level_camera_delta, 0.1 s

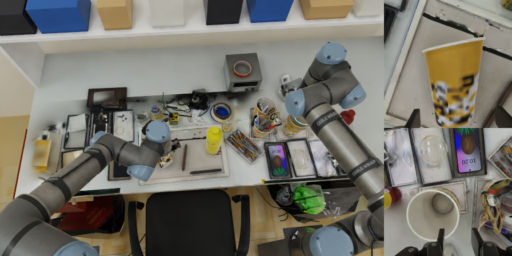R 425 972 546, 4 100 0, -100 4 6, 36. L -119 1125 390, -4 100 8, 89 0 45, 88. Camera 1220, 0 91 42, 100 0 0

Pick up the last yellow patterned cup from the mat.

R500500500500500500499 L499523501500500500500
